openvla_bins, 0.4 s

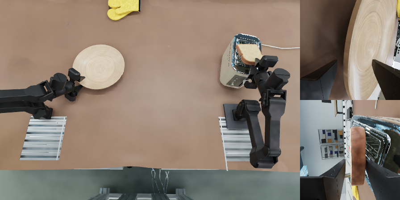R 502 -178 849, 6 -80 59, -3 59 80, 30. L -380 -103 1000, 45 -36 82, 38 -75 -54, 53. Camera 946, 2 -36 -93

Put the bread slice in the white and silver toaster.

127 140 123 115 126 127 90 127 129 126 128 127 128 167
